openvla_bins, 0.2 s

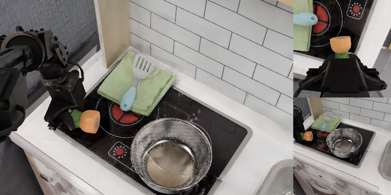R -123 27 667, 10 62 78, -32 76 -56, 26. Camera 582, 0 -59 -81

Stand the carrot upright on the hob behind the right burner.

130 122 119 127 128 128 0
